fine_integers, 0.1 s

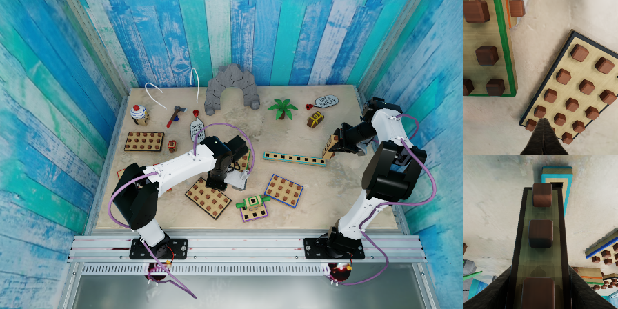R 347 -330 117, 11 47 -88, -99 15 -5, 32. L 212 95 96, 7 7 -100, -98 21 -5, 0. Camera -152 25 943, 49 2 -87, 0 -100 -2
34719,-32983,11707,-17779,20347,4042,3152,21221,9473,9617,-19158,23637,225,0

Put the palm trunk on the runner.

33763,-32526,11584,-17683,20499,4724,0,21221,9472,9611,-19141,23641,226,0
